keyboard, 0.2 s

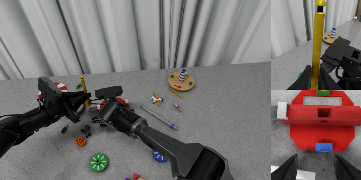R -83 610 398, -13 89 45, 97 1 26, 47. L -166 475 397, 69 18 70, 71 1 -71, 8. Camera 654, 0 75 66, 100 0 0

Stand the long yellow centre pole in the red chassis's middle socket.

R> r1 s1 x1 L> d1 r1 x8
